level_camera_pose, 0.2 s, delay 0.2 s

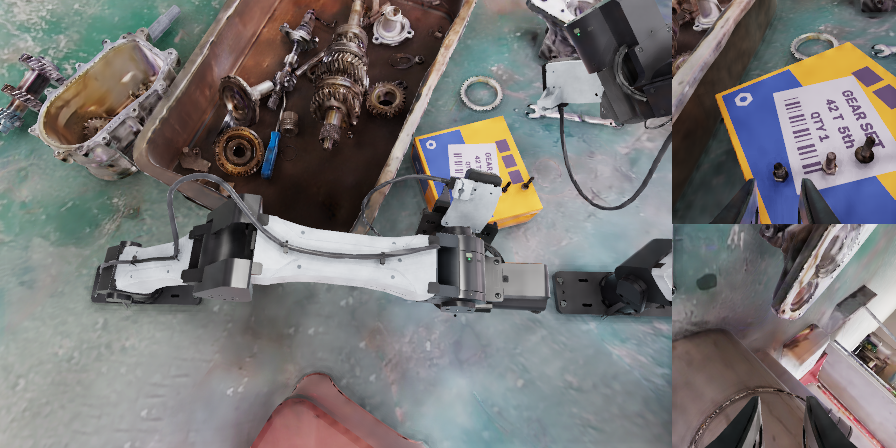R 367 487 386, 46 57 68, -22 -67 71, 22. L 133 588 236, 14 45 88, 97 10 -21, 22. Camera 705, -7 95 31, 100 8 0
R592622347546557568478433571022 L533647309514545588597510479022

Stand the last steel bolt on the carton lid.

L523637299518543588598502479022
